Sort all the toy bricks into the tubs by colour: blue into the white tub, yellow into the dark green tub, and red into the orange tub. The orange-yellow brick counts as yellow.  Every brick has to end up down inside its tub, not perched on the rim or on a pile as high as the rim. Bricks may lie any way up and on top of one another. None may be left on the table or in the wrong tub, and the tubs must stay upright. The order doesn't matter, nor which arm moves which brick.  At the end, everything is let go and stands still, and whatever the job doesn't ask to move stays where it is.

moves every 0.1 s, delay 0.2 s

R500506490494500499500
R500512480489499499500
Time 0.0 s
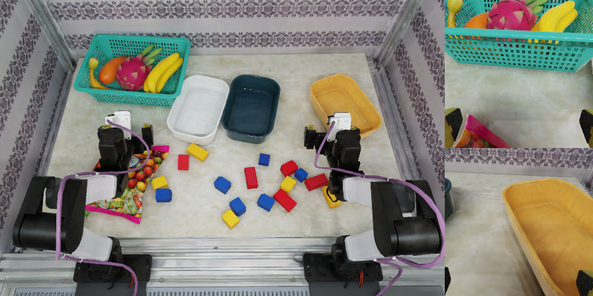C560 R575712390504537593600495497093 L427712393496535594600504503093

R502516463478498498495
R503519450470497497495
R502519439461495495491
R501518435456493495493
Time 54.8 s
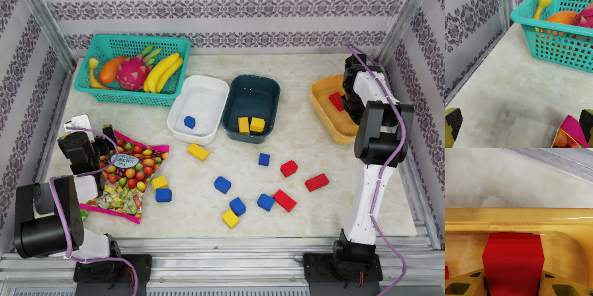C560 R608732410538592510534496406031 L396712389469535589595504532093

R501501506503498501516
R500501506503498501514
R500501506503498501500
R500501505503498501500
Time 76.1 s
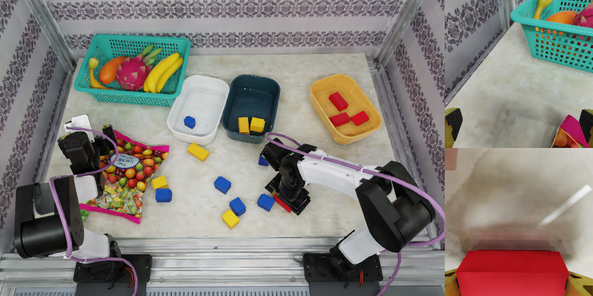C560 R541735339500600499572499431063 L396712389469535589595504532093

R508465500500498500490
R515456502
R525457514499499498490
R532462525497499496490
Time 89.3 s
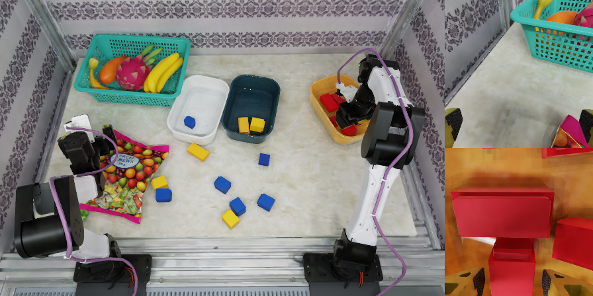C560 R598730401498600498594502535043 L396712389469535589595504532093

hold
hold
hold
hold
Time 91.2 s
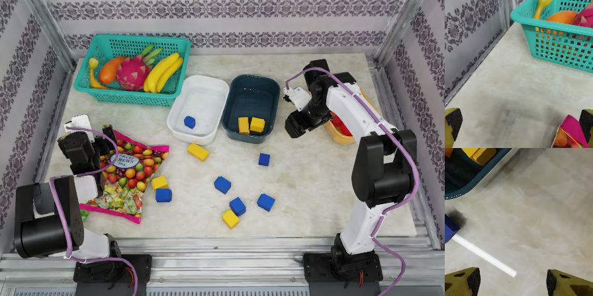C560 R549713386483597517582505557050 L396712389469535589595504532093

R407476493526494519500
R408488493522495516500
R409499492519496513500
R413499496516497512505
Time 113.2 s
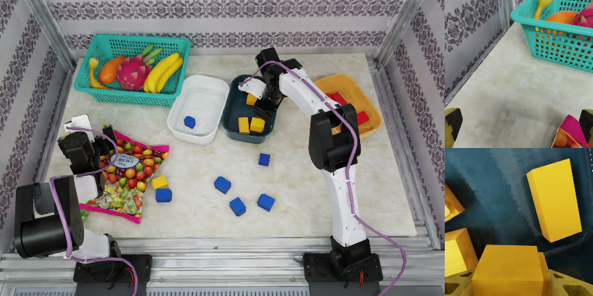C560 R530726416492597524548482586050 L396712389469535589595504532093

R498502502
hold
hold
hold
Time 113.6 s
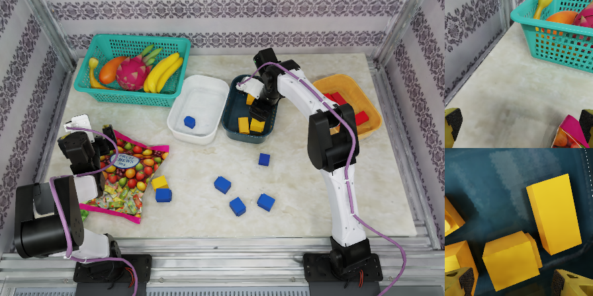C560 R528727417489596526548482586059 L396712389469535589595504532093

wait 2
R502488497 L503499494499497499500
R503476494 L506497489497494499500
R506459493502502501500 L515506477492491497500
R509441493505503502500 L524516466487489494500
R523435489509511503500 L537523455481488491495
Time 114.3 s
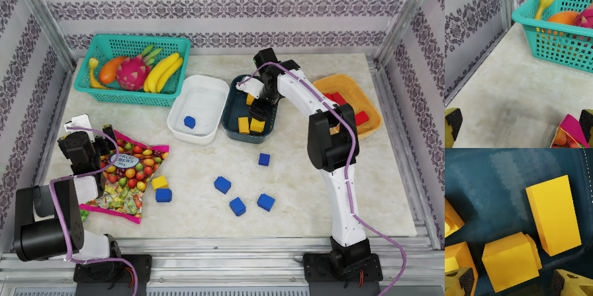C560 R528727417489596525548483586059 L397710388468535588594504533093

R537430486513519503500 L544527446476486489495
R555435474514531505500 L555525441472487486491
R567445472516541507500 L559520439470487485494
R575457468517549509500 L559515442467485486490
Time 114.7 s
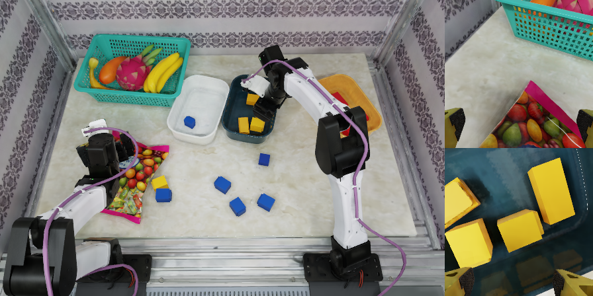C560 R533717411490596527556483581059 L414711379470548583594500534087

R575462467518553511500 L555516441465483489493
R573465466520554513500 L555517440461483490490
R572467466522553514500 L557516438460484489493
R570471463521546513500 L561510439461485488490
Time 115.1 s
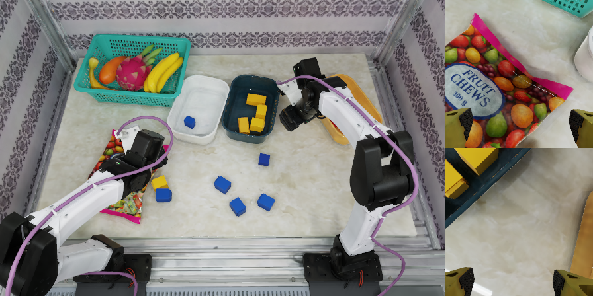C560 R555710395497593537587484547059 L442712368481573566593492536075

R567474461520539513500 L563506440462486488493
R561476464518531510500 L564506441463487491491
R555478467516525509500 L563507442464488493494
R542480477513517505500 L562508444467489495492
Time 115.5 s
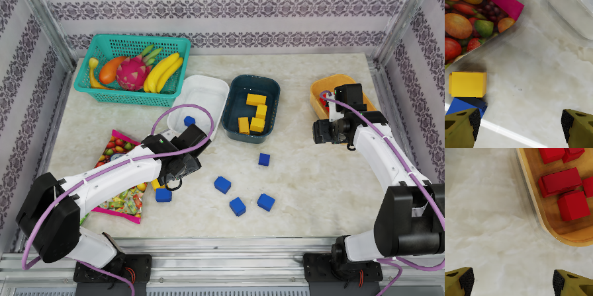C560 R577707379507588547600492500059 L468713356492592539589489544063

R533483482510512502500 L560508447470490497495
R520491492506506501500 L553509453477493501495
R513499497503503500500 L545511459482495503500
R507498501 L531513467487497505500
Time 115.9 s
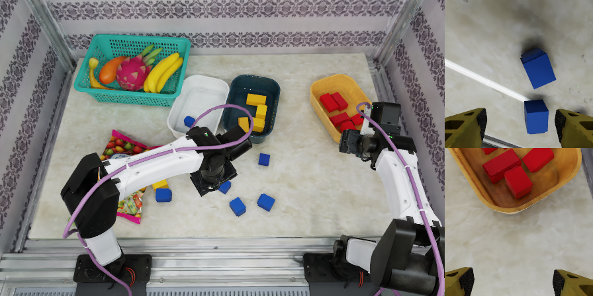C560 R591705369512585552598499478059 L494715345503599514585490551054

R504496503503500498500 L521514474491498505500
R504493504503500498500 L501515482492497508500
R504493504504500498500 L488516488493497509500
R504492503504500498500 L485512491494497509500
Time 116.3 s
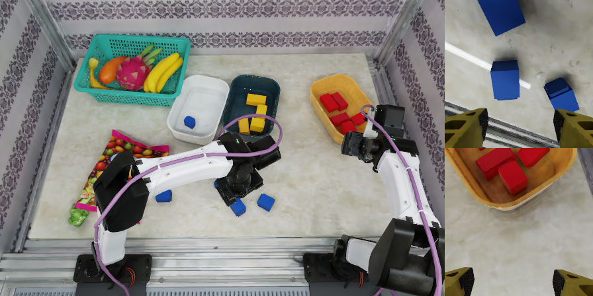C560 R593707368512585551597501476059 L509718338507600506585491552052

R504491503504500498500 L485510491495497509500
R504492502503500498500 L486510490495498509500
R503493502503500498500 L486510490495498509500
R502493501503499498500 L485510491495498508500
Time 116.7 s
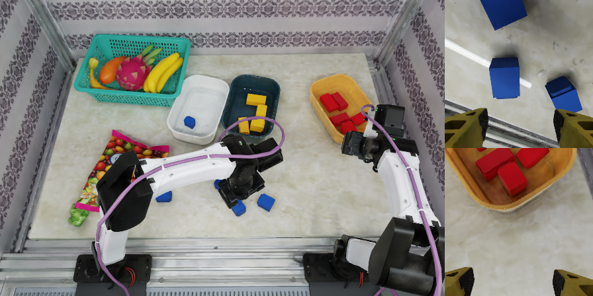C560 R593707369512585551597501476059 L510719338506600505585492553052

R501494501502499498500 L485509491495498508500
R501495500 L486508491495499508500
R501498500 L486507491496499507500
L488504493497500506500
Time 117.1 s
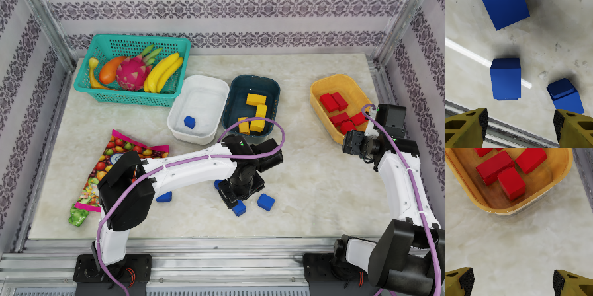C560 R593706369513584553597500476059 L509720337505600504584494554052

L491501496498500504500
L494501497
L497501498
hold
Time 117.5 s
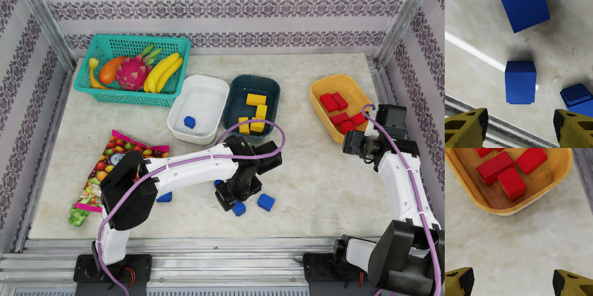C560 R593705369513584553597500477059 L507721336499600501584500554052

hold
hold
L504507503501500498500
L508513506502499497500
L510521506502500496500
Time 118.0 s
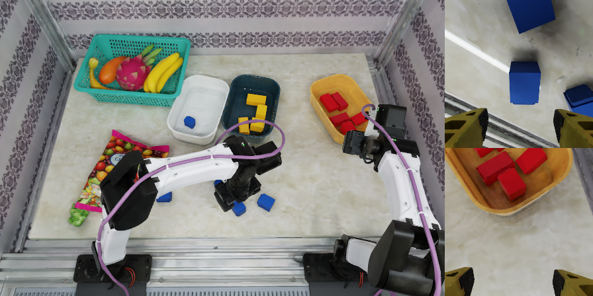C560 R593705369513584553597500477059 L506721336498600501584501555052

L514526508503500494500
L513528507503500495500
L512527506503500495500
L511520505502500495500
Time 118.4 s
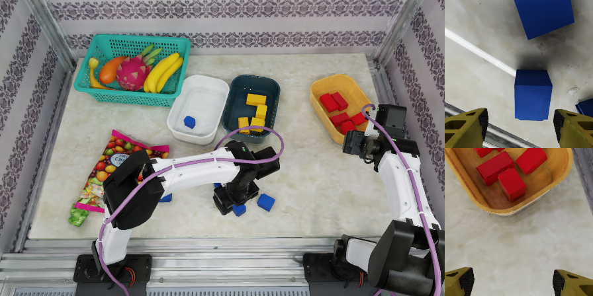C560 R593705369513584553597500477059 L504728335496600499584504555052

L508520503501500497500
L507519503
L509509504502500496500
L512500506503500494500
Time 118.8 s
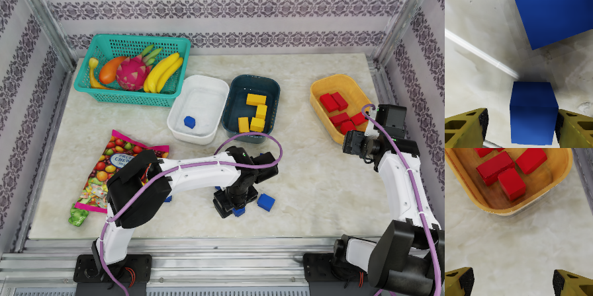C560 R593705369513584553597500477059 L504734335495600499584505555052

L512498506503500494500
L512497506503500494500
L511497506503500494500
L510497505503500495500
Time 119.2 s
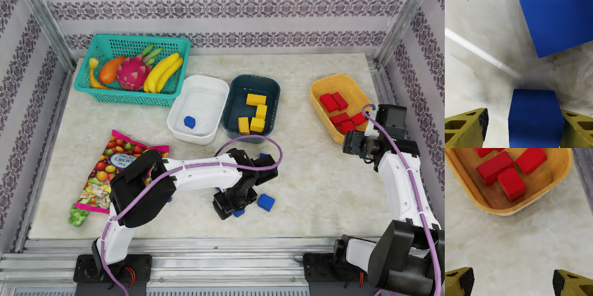C560 R593705369513584553597500477059 L504736335494600498584506555052

L507497503502500497500
L504497502
L502497501
L501497501
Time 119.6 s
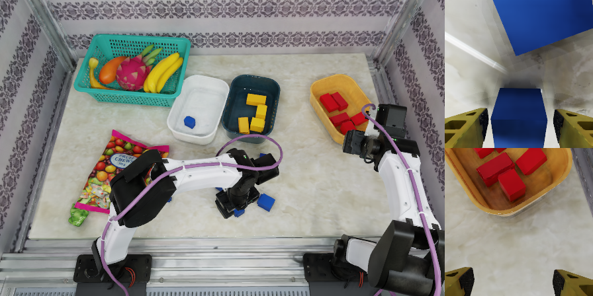C560 R593705369513584553597500477059 L506736336498600500584502555052

L501497501
L501497501
L501497500
L501497500
L501497500
L501497500
L501497500
L501497500
L501497501500500499460
L501497501500500499460
L501497501500500499467
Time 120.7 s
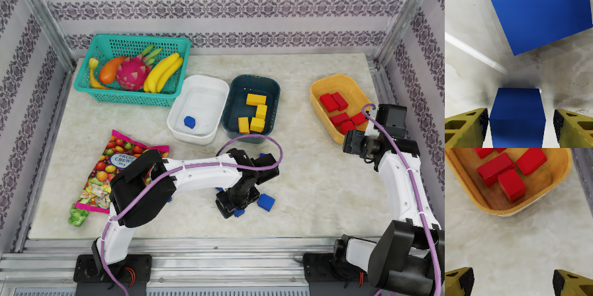C560 R593705369513584553597500477059 L506736336498600500584502555043

L501498500500500499469
L501498500500500499470
L500499500500500500470
L498488501
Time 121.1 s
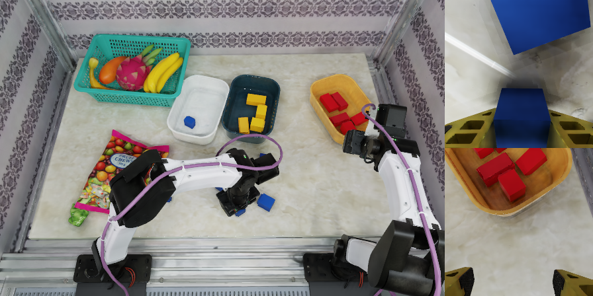C560 R593705369513584553597500477059 L506736336498600501584501555031

L495476501
L491460505500503500490
L486451507500506501490
L479451520500513500490
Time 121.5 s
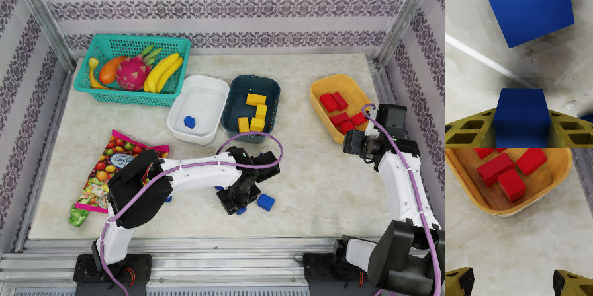C560 R593705369513584553597500477059 L507732336500600501584499555031

L473455531500520499490
L464465545500528498490
L461470554501535497490
L459485559501540497490
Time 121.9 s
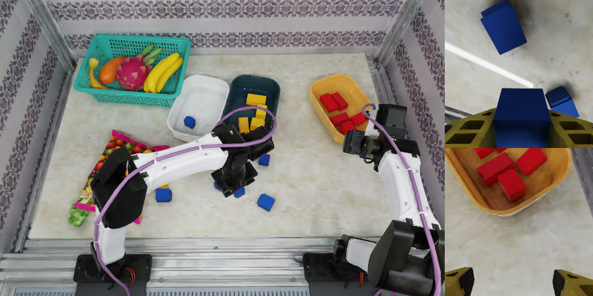C560 R593705369513584553597500477059 L504715345508600504587491548031

L460496560500543497490
L461500558500543496490
L463502557500542496490
L467503556502537496490
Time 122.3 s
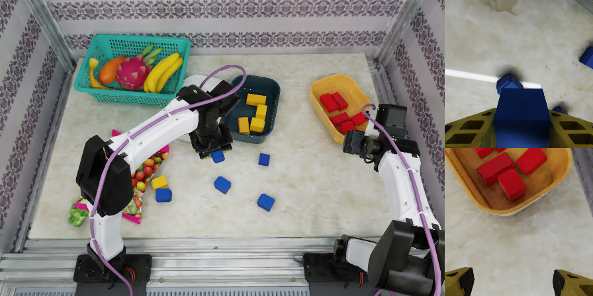C560 R593705369513584553597500477059 L491705367516599507596483521031

L472502555503532495490
L481511550504526495490
L487522547504522496490
L494545536502517497490
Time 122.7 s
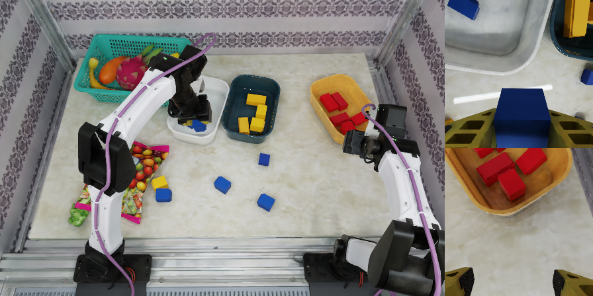C560 R593705369513584553597500477059 L480700389524597510597476493031

L500561531502514498490
L504568521501511498490
L506572516500509498490
L506564509498507499490
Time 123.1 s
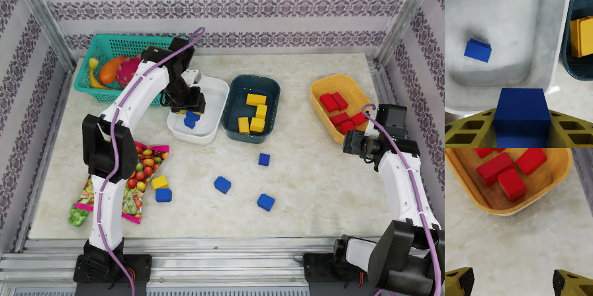C560 R593705369513584553597500477059 L476707399528596510595475481031

L506555505497505500490
L506542502497504500490
L506535500498504500490
L505531500498504500490
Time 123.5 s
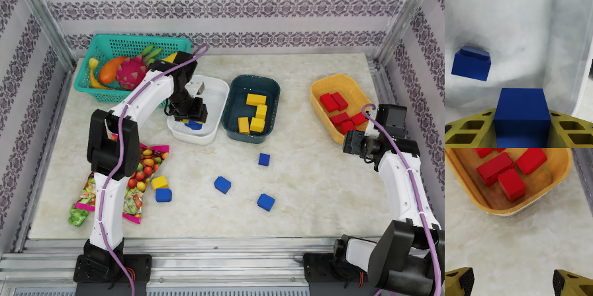C560 R593705369513584553597500477059 L477720400528596507594475478031

L503529500497504500490
L503526501497504500490
L503526501497504500490
L503526500497503500519
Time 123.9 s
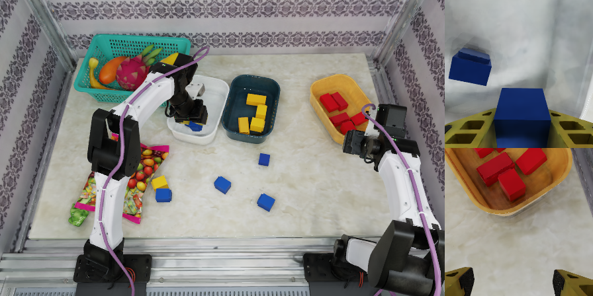C560 R593705369513584553597500477059 L477721400528596507594475477031

L503525501497503500519
L503522500498503500518
L502515499
L501507499
hold
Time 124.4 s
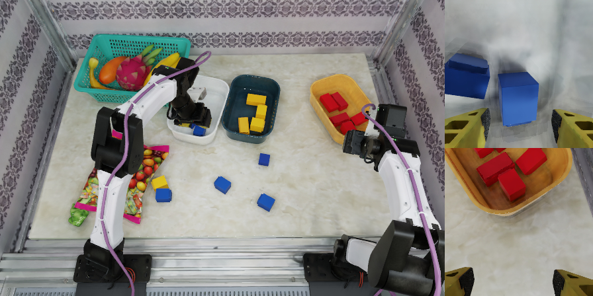C560 R593705369513584553597500477059 L477727400527596504594474476049

hold
hold
hold
hold
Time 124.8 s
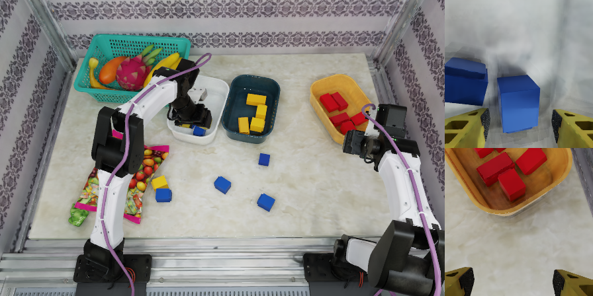C560 R593705369513584553597500477059 L478728400528596505593474475049

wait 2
L497489498
L495478496499499500500
L498461493501501500500
L502444490504503500500
L510441479508512501500
L517442467510522503500
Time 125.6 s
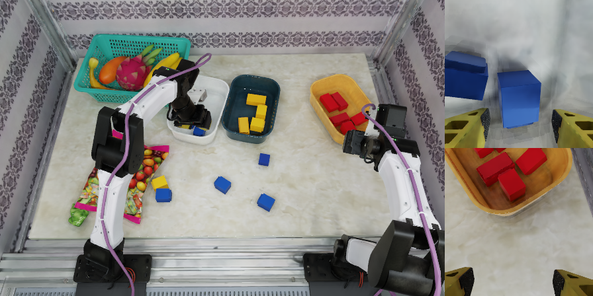C560 R593705369513584553597500477059 L477727399527596503593474475049

L527449452512537504500
L531462443512547507500
L531476440512555508506
L529481443513558508506
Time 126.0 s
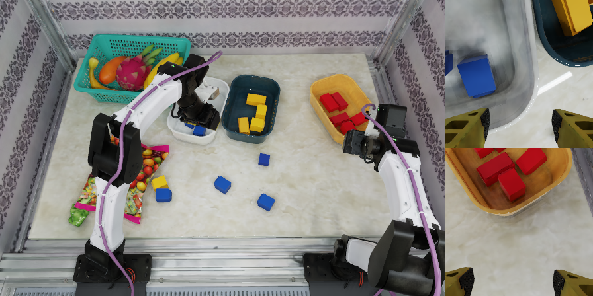C560 R593705369513584553597500477059 L486714390529596505584477451049

L526483447513559507505
L525482450513560505500
L528485453513559504500
L531489454512559503500
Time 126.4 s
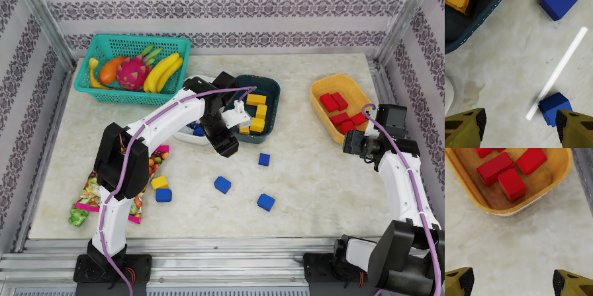C560 R593705369513584553597500477059 L500713372526597497542486410056

L534495453511556502500
L537501453509553502500
L540507458508542501500
L541512464508532500500
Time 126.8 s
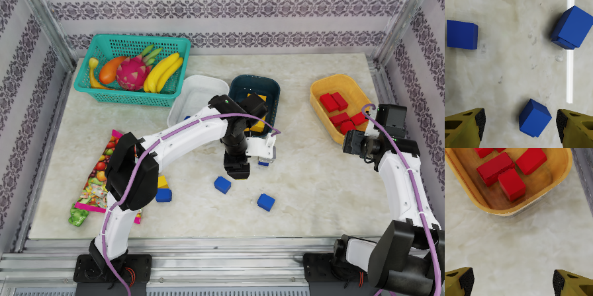C560 R593705369513584553597500477059 L513714355523597492484496401056

L526517474505520501500
L516519485504512501500
L507513497503505500500
L501510501501501501500
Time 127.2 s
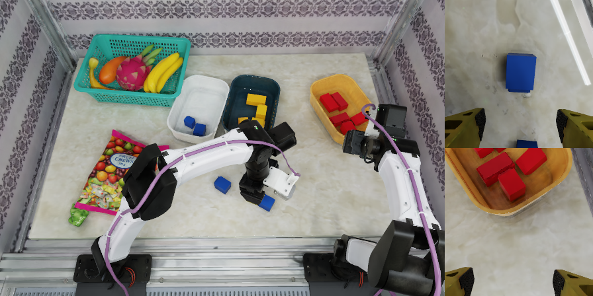C560 R593705369513584553597500477059 L524719340518598487451497413056

L498506503
L498503504
L497503503
L498502503
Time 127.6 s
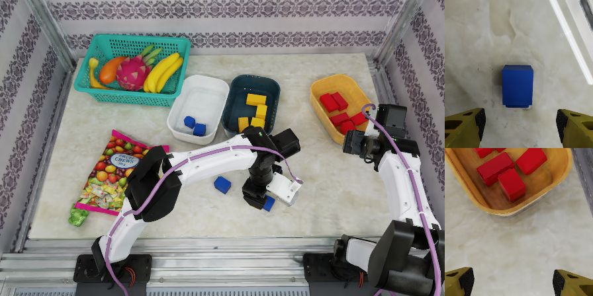C560 R593705369513584553597500477059 L526722338518598487448498414056

L497502503
L498502503
L498501503
L498501503
L499500503
L500499502
L500500502
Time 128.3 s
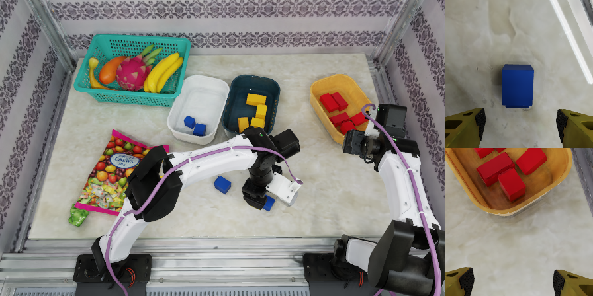C560 R593705369513584553597500477059 L526723339517598487448498414056

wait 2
L504504503501501498500
L508510504501501497500
L509518502501501497500
L508525500
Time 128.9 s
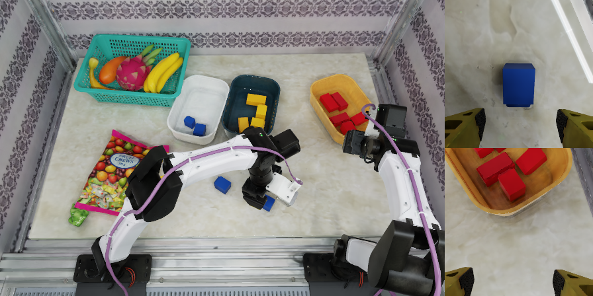C560 R593705369513584553597500477059 L526723339518598488448499414056

L505527497
L505526496500501500500
L504520495500501500500
L503515494499501501500
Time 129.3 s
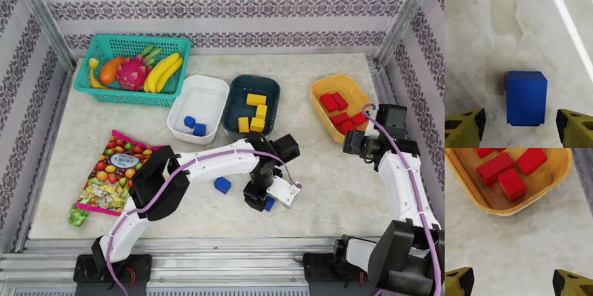C560 R593705369513584553597500477059 L527730340518598488448499414056

L501508495
L501504495
L501501495
L501501496
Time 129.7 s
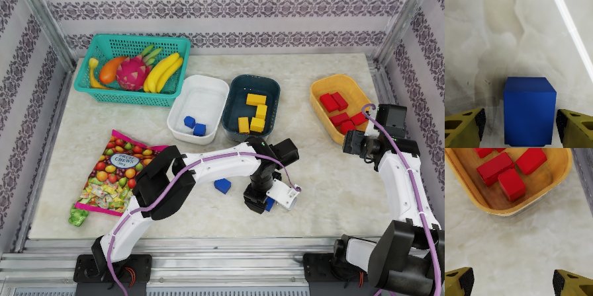C560 R593705369513584553597500477059 L527735340517598488448498414056

L501501495
L501501495
L501501495
L500501495
L500500496
L500500497
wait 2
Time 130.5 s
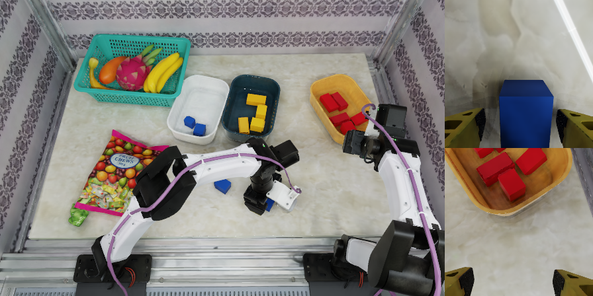C560 R593705369513584553597500477059 L527735339517598488448498415056

hold
L501499499500499499460
L501499500500499499460
L501498500500499499462
L501498500500499500470
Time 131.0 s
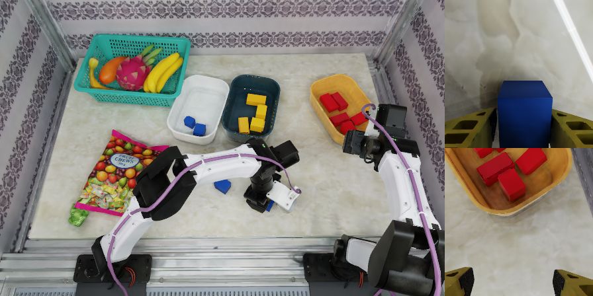C560 R593705369513584553597500477059 L527736339517598488448498415035

L500498500500499500470
L501497500500499500470
L497484503
L493472506
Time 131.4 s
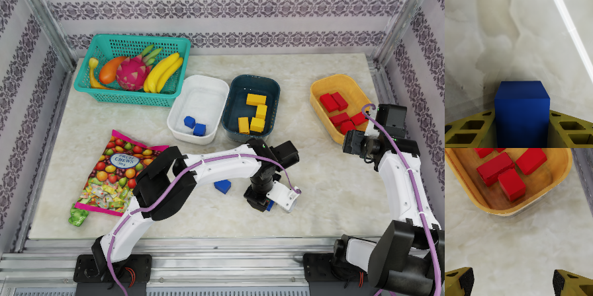C560 R593705369513584553597500477059 L527736339517598488448498415031

L487456515501500498490
L481441522502500497490
L475431543506497494490
L470429560509494492490
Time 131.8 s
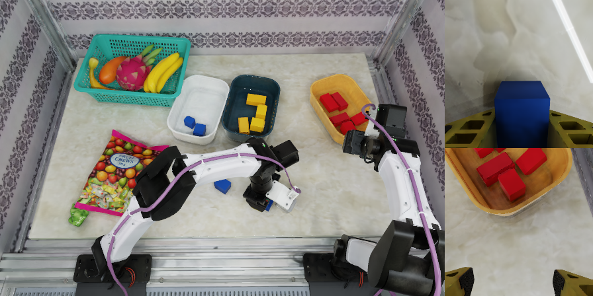C560 R593705369513584553597500477059 L526734339515598487448497414031

L462438572511490492490
L457447576511487493490
L455454578513485493490
L457455581515484491490
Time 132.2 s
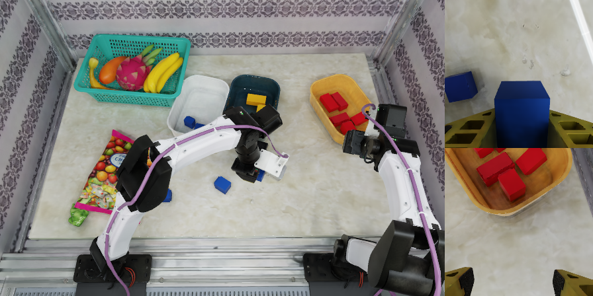C560 R593705369513584553597500477059 L518718358525597496459506409031

L459460580514484489490
L462464581514483487490
L465468583514484486490
L467474583513485486490
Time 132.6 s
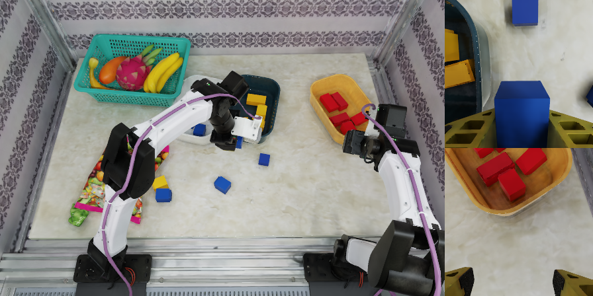C560 R593705369513584553597500477059 L503713381529595507480514403031

L472483582512487487490
L476497580511489488490
L483515571509491490490
L489523564509492491490
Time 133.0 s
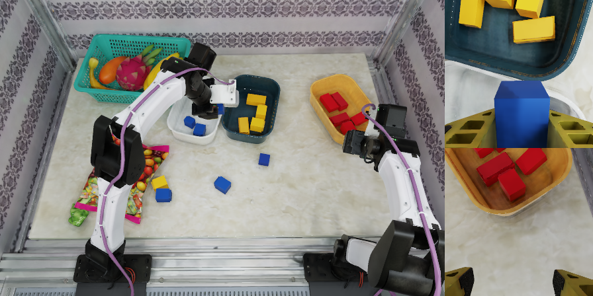C560 R593705369513584553597500477059 L491707406536590524500526403031

L497533548507495493490
L502539536505497494490
L504533524503498496490
L504531516501499497490
